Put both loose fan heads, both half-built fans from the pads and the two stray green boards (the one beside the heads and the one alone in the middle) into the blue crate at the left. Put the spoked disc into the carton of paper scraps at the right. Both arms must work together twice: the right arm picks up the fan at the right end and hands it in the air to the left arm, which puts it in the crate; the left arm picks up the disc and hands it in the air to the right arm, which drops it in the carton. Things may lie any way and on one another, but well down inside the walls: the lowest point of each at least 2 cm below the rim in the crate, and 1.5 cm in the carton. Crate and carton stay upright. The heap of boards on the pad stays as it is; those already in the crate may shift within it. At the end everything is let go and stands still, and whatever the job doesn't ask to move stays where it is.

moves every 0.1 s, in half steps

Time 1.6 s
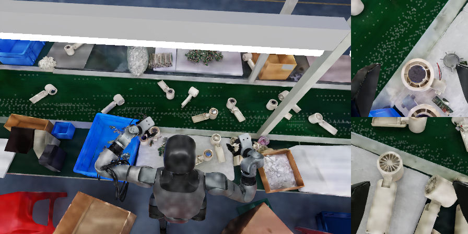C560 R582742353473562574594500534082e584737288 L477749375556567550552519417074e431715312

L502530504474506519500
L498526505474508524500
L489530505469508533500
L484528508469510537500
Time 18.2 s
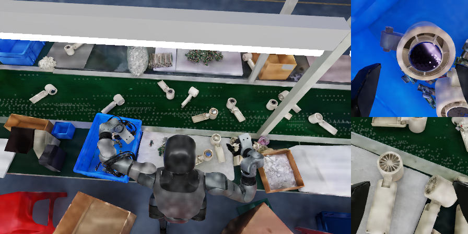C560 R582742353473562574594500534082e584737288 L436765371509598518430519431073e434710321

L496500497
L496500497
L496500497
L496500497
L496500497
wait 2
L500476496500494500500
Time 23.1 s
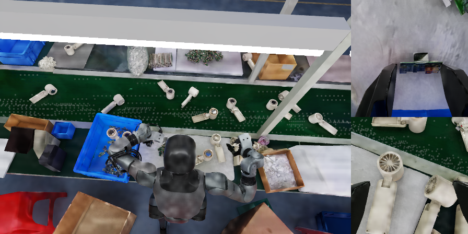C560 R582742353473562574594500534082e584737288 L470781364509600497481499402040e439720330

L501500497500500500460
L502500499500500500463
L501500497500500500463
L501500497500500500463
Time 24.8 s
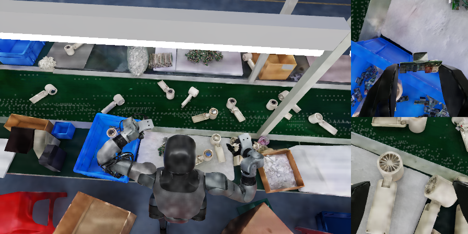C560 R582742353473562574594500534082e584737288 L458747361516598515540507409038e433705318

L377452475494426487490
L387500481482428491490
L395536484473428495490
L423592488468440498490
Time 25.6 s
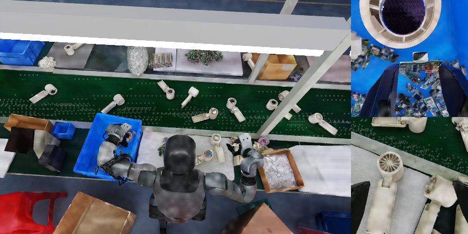C560 R582742353473562574594500534082e584737288 L435771355513599497585487450038e432710317

L492554511505496502490
L492516520510498502520
L496506511504498500520
L498498505503500501516
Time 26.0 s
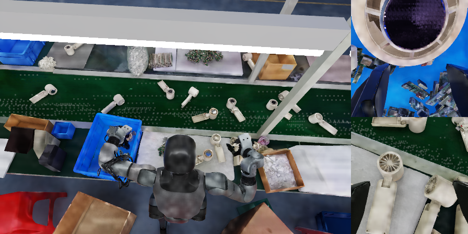C560 R582742353473562574594500534082e584737288 L434775357512599499586489450055e432714318

L497500504
hold
L496498502
hold
hold
L496498502
L496498502
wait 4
L496474500
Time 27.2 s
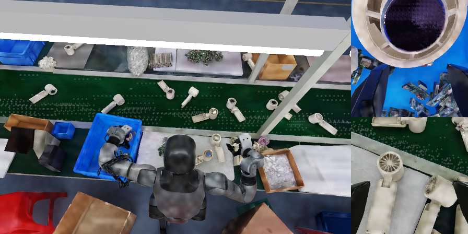C560 R582742353473562574594500534082e584737288 L434775357512599500586489450056e432713317

L493448499
L497408490502506499500
L504386480503512496500
L539380470509526491500
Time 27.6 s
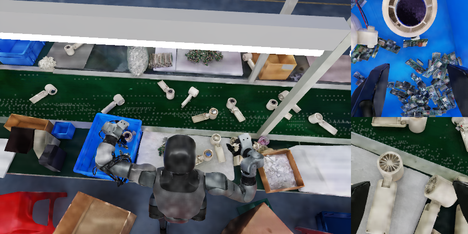C560 R582742353473562574594500534082e584737288 L433757356512599504584492447056e432705313

L574390464515540486500
L626428471522550476500
L660464481524554471500
L670502489519550471500
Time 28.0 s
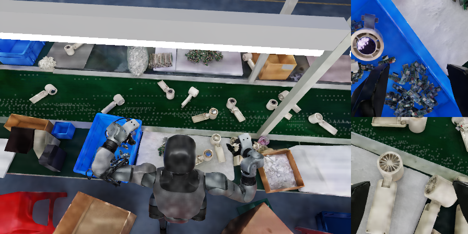C560 R582742353473562574594500534082e584737288 L453744353525596514565494424056e433697306

L663520493514542473500
L648530498507536479500
L631530501507530483500
L622534505506526490500
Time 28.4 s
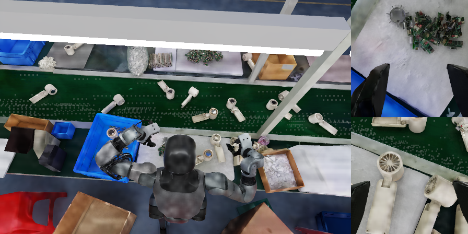C560 R582742353473562574594500534082e584737288 L480748354541590514544494410056e434706319

L620536509506526495500e547570611
L620544509501528502500e573562614
L614552512499528507500
L605560510499534521500
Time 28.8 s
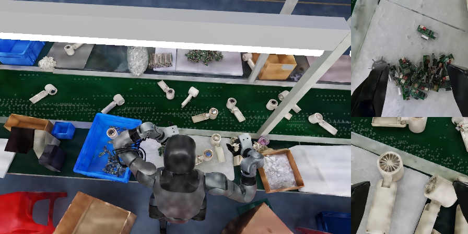C560 R582742353473562574594500534082e584737288 L503755356544589508524496403056e447716338

L597568509499538529500
L566568504501540544500
L537570498502538555500e616468538
L506558490501534553500e590460521
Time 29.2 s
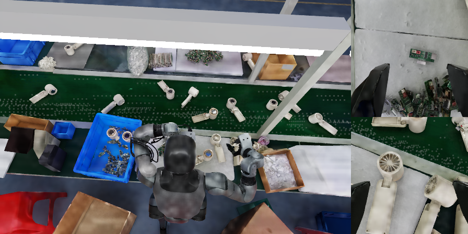C560 R582742353473562574594500534082e584737288 L516766355522598500499500400056e468716348

L490552485500528547500
L483542484499520534500
L487532486500514522500
L491516495502508513500
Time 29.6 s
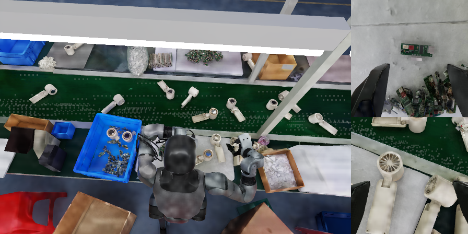C560 R582742353473562574594500534082e584737288 L514773353503600498488498401056e476713349

L498506496501504506500e509486500
Le506486499
L504500494
L503502496
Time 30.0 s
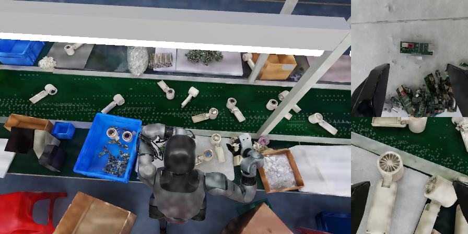C560 R582742353473562574594500534082e584737288 L513773353501600498487498401056e477712349

L505500496
L504498498
L505498497
L505498497
L504498498
L505498496
L505498497
L505498496
L505498496
L505498496
L505498496
L505498496
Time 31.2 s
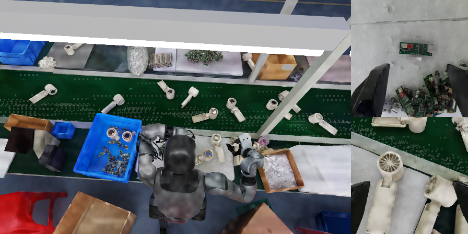C560 R582742353473562574594500534082e584737288 L513773353501600498487498401056e477712349

L504498498
L504498498
L504498498
L504498498
L504498498
L504498498
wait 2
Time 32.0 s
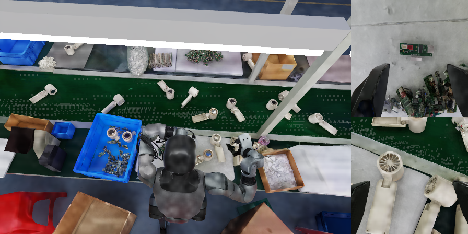C560 R582742353473562574594500534082e584737288 L514773353501600498486498401056e477712349

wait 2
L504504500500504500500
L506510499500506500500
L507510501502506499500
L504510505
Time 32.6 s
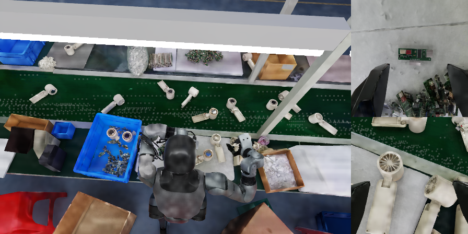C560 R582742353473562574594500534082e584737288 L515774352501600498483498401056e478712349

L504514503500504500500e504490500
L503516501e506490499
L502516499
L501520497
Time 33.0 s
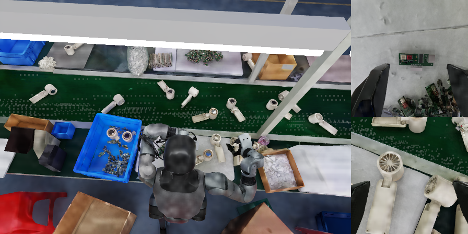C560 R582742353473562574594500534082e584737288 L515776352501600498482498402056e479711349

L500516500
L498516501
L499516503
L500516504
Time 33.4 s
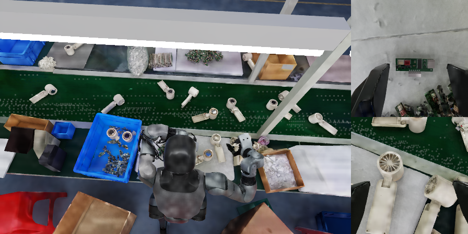C560 R582742353473562574594500534082e584737288 L515779352501600497482497402056e480712349

L502516504
L501516502
L501516502
L499516503
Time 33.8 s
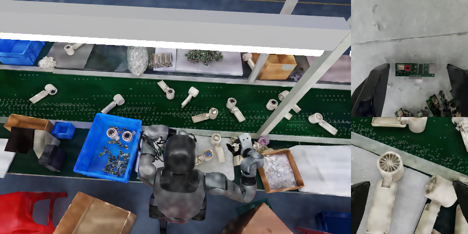C560 R582742353473562574594500534082e584737288 L515781352501600497482497402056e480713349

L500500500
L500500500
hold
hold
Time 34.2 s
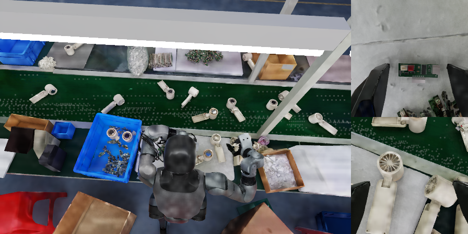C560 R582742353473562574594500534082e584737288 L516781352501600498482499402056e480713349

L499500498498500501460
L499500498498500501460
L499500498500500500460
L500500500500500500463
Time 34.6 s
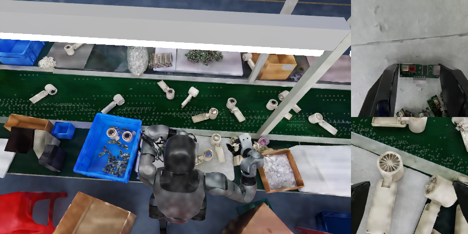C560 R582742353473562574594500534082e584737288 L516781352501600498482498402038e480713349

L500500500500500500463
L498500501500500500462
L500500500
hold
L499500503
hold
L495476507499498498490
L490452511499496498490
L464422526498486492490
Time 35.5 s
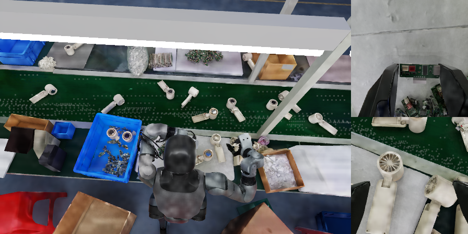C560 R582742353473562574594500534082e584737288 L514775354502600498484498401038e476709348

L442406537497478488490
L412404542498468481490
L397412536499464479490
L378424528499454479490
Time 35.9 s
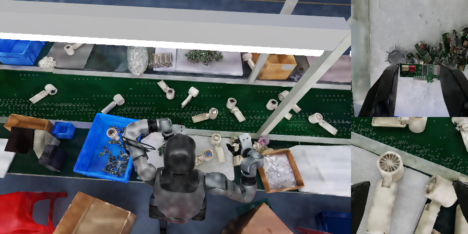C560 R582742353473562574594500534082e584737288 L496758363513599499509498400038e457699342

L373432517499452479490
L360446501496444482490
L353454491497440484490
L349468477490434489490
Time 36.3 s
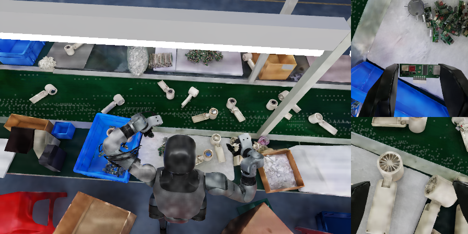C560 R582742353473562574594500534082e584737288 L471747363526596506545494411038e439697326

L345478468486432494490
L344506466478428500490
L345528468471424505490
L377578479468438507490
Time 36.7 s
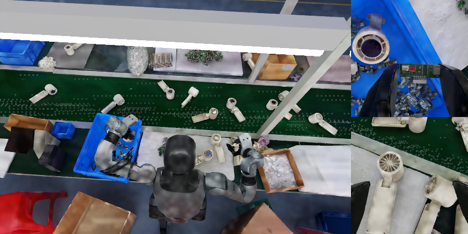C560 R582742353473562574594500534082e584737288 L445748358525597505578483440038e433700315

L405614492470450508490
L449622500479472503490
L473608509491484500490e506540535
L488582508499492498490e501538521
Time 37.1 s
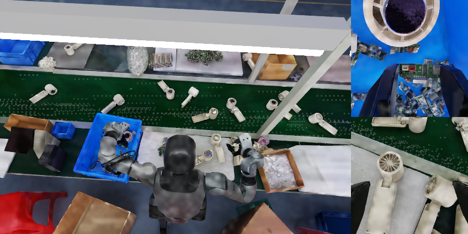C560 R582742353473562574594500534082e584737288 L435770355521597492587478457038e434704321

L499556516506496499490
L501518524511498499520
L497510508504498500520
L494502501500498500517
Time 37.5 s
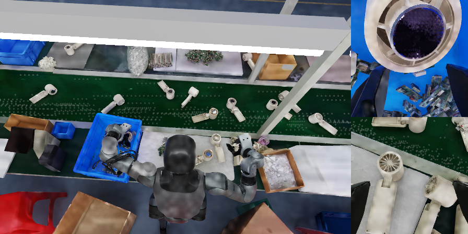C560 R582742353473562574594500534082e584737288 L436774358522598496587479456056e435707323

L496504495
L493504495
L493504495
L493504495
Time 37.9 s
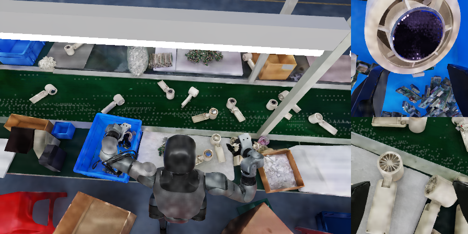C560 R582742353473562574594500534082e584737288 L436774359523597497587478456057e435707323

L495504494
L495504494
L495504494
L495504494
L495504494
L495504494
L496502495
L496502497
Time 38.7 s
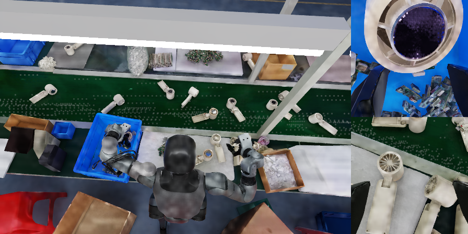C560 R582742353473562574594500534082e584737288 L436774358522597496587478457057e435707323

L496500497
L496500497
L496500497
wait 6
L496478500503502501500
L491454500
L494416501512518503500
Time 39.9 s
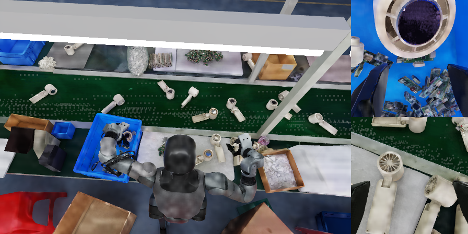C560 R582742353473562574594500534082e584737288 L434768358522597498587479455057e434705320

L499390498520532504500
L522390500529552504500
L545404505532564507500
L569430514534574506495
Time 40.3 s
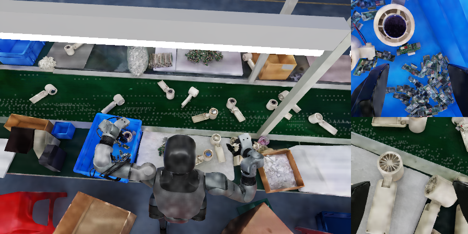C560 R582742353473562574594500534082e584737288 L438750358522597509572491431056e432701311

L583448520533578504495
L594472524528580502500
L599484526527580500500
L602500527522580500500
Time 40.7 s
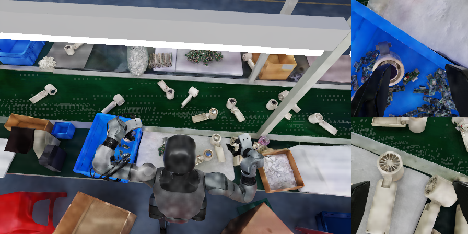C560 R582742353473562574594500534082e584737288 L453746361526596513533504406053e432701311

L607508528521582501500
L603522526514582502500
L598530524512582506500
L590536526510580506500e525532575
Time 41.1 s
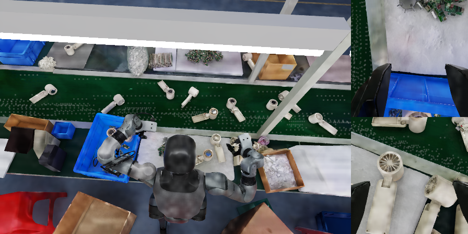C560 R582742353473562574594500534082e584737288 L471751365529596504483510402053e435702321

L585538525508580507500e533542577
L579530531512580506500
L573522536514580506500
L556538524507578510500
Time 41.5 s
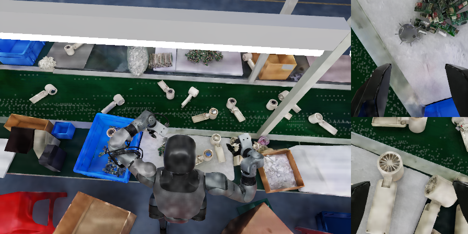C560 R582742353473562574594500534082e584737288 L485759368524597494438510422053e443709335

L547546520502576514500
L534544515502572514500
L526542512502570514500
L512536507502558513500
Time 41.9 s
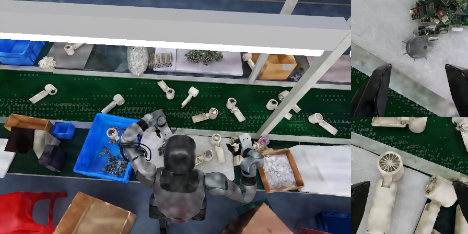C560 R582742353473562574594500534082e584737288 L491768370511598486410504456053e454715343

L508532503501550511500
L501524502502536508500
L502520499500528504500
L503510501501514502500e514492506
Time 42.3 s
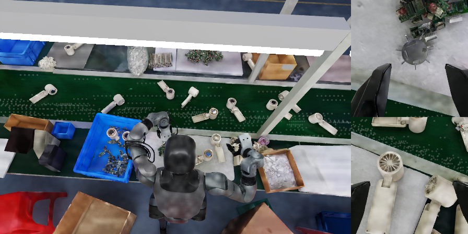C560 R582742353473562574594500534082e584737288 L490773370502599484403498476053e460718346

L506502499502508499500e509488505
L509494500
L508494498
L512492501
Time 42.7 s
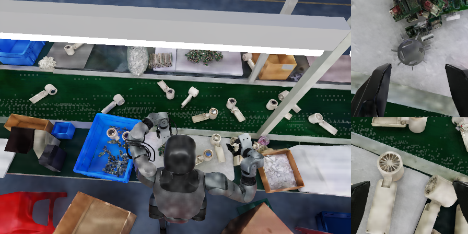C560 R582742353473562574594500534082e584737288 L490774370500599484403496477052e460717346

L512492501
L512492501
L512490501
L512490501
L512490501
L512492501
L512492501
L510490502
L510490502
L512492501
L512492501
L512492501
L512490501
L510490502
L510492502
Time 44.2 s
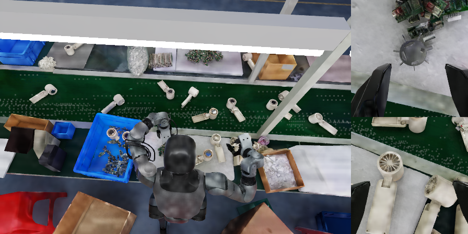C560 R582742353473562574594500534082e584737288 L490774370501599484403497477053e460717346

L508494503
L507494501
L509494500
L509494500
L507494501
L507500501
L509506500
L508506498
L507510497
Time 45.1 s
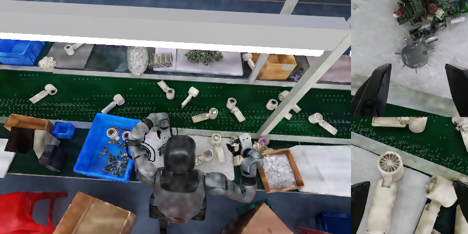C560 R582742353473562574594500534082e584737288 L491775370502599484403498477053e461717346

L505512497
L506510499
L508510498
L508510498e508494503
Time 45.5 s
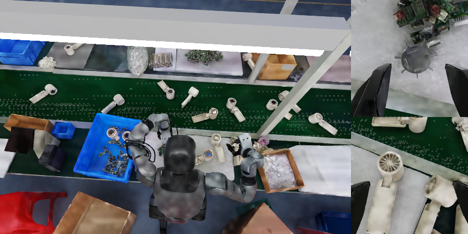C560 R582742353473562574594500534082e584737288 L491777369502599484403498478052e461718346

L506510499e508494503
L505510497
L507512497
L506508499
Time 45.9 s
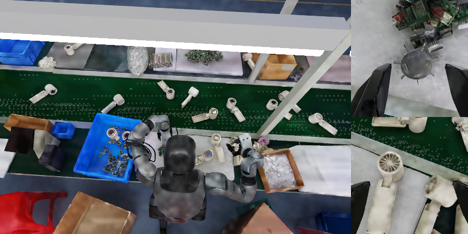C560 R582742353473562574594500534082e584737288 L491780369502599484402498478052e461718346

L504510500
L504510500
L505512497
L505514497
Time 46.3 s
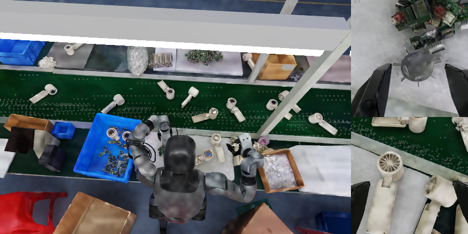C560 R582742353473562574594500534082e584737288 L491781369502599485402499478052e461718346

L500500500
hold
hold
hold
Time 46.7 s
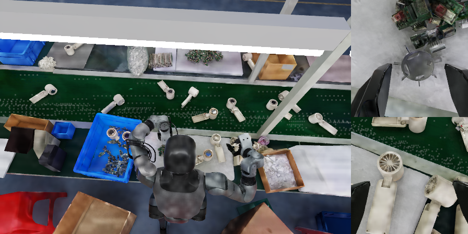C560 R582742353473562574594500534082e584737288 L491781369503599485402499479051e462718346

L502502499500498500460
L502502499500500500460
L502502499500500500462
L500500500500500500471
